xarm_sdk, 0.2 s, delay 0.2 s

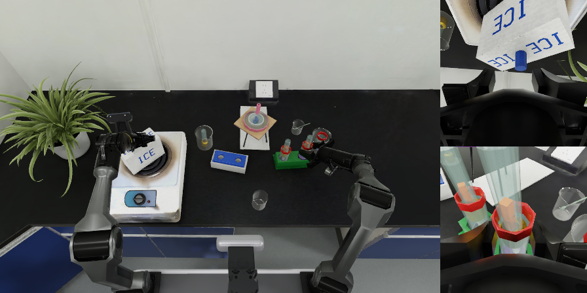R 499 -321 96, 63 62 -46, 71 -70 3, 38. L 434 327 258, 64 3 -77, -9 100 -3, 49. Camera -117 17 998, 57 1 -82, 0 -100 -2
right.set_servo_cartesian([499.0, -321.0, 96.4, 176.7, -62.4, 48.1])
right.set_gripper_position(374)
left.set_servo_cartesian([434.3, 327.3, 258.3, -177.9, 39.9, -173.6])
left.set_gripper_position(482)

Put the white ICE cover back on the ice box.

right.set_servo_cartesian([494.6, -319.9, 72.3, 178.9, -61.6, 46.4])
right.set_gripper_position(0)
left.set_servo_cartesian([434.1, 332.8, 266.1, -180.3, 41.6, -175.1])
left.set_gripper_position(494)
